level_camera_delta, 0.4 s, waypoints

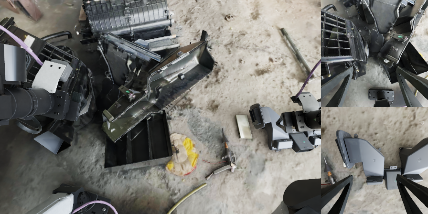R 483 603 195, 0 97 23, 100 -2 8, 90. L -253 432 205, 11 88 47, 97 2 -26, 90. Camera 743, 1 92 39, 100 -1 0

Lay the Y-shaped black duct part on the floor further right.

R501504500498497503500
